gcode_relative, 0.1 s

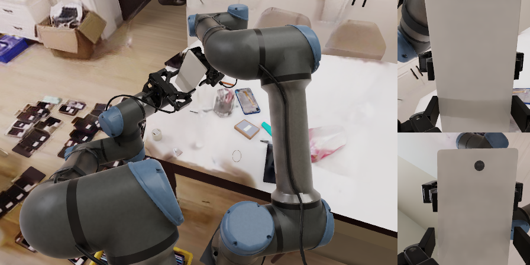R 366 -567 280, 17 98 14, -88 21 -42, 88. L 382 -562 246, -17 -98 -13, -88 22 -42, 80. Camera -10 -6 818, 33 -53 -78, -85 -52 -1

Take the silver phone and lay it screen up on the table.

T1 G91 G1 X-0.1 Y-1.8 Z1.4
T2 G91 G1 X0.7 Y1.7 Z2.2 A0.0 B0.0 C0.0 S40.3
